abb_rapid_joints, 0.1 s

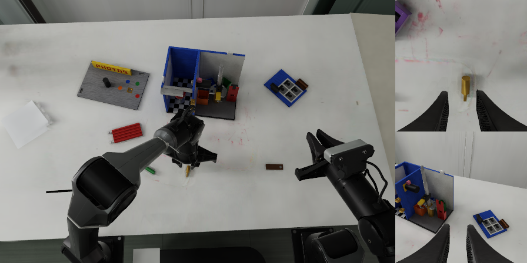R joints 16 32 -35 1 29 -2, 223 -231 304, 89 26 -37, 28 -96 1, 16. L joints -45 114 -73 -6 61 -30, 241 55 45, -16 4 -99, -20 -98 0, 27. Camera 4 38 957, 35 -2 -94, -3 -100 1
T_ROB_R: MoveAbsJ [16.0,32.1,-34.6,1.4,29.2,-1.7], vmax, fine, tool0;
T_ROB_R: g_MoveTo 16.2;
T_ROB_L: MoveAbsJ [-44.7,113.6,-73.3,-6.2,61.4,-29.8], vmax, fine, tool0;
T_ROB_L: g_MoveTo 26.9;

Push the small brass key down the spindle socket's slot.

T_ROB_R: g_MoveTo 16.5;
T_ROB_L: MoveAbsJ [-45.1,115.0,-72.3,-6.3,58.5,-29.9], vmax, fine, tool0;
T_ROB_L: g_MoveTo 27.1;
